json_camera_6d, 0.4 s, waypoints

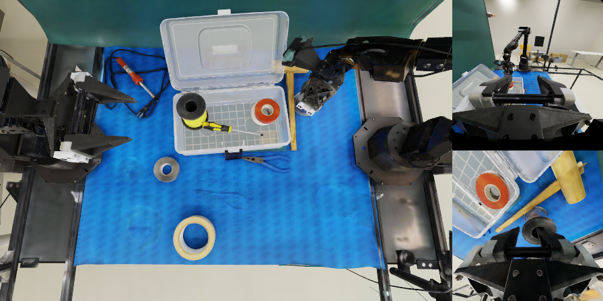R 237 -144 642, -3 20 98, 59 -79 18, 42. L -178 -55 393, 100 2 -1, -3 97 -24, 62. Camera 678, 0 -20 -98
{"right": {"position": [0.237, -0.144, 0.642], "rotation": [-0.807, -0.583, 0.096, 0.590, -0.788, 0.178], "gripper": 0.042}, "left": {"position": [-0.178, -0.055, 0.393], "rotation": [-0.008, -0.241, -0.970, -0.027, 0.970, -0.241], "gripper": 0.062}}

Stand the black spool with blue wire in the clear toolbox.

{"right": {"position": [0.237, -0.142, 0.644], "rotation": [-0.810, -0.578, 0.105, 0.587, -0.790, 0.179], "gripper": 0.036}, "left": {"position": [-0.178, -0.055, 0.393], "rotation": [-0.007, -0.240, -0.971, -0.027, 0.970, -0.240], "gripper": 0.062}}
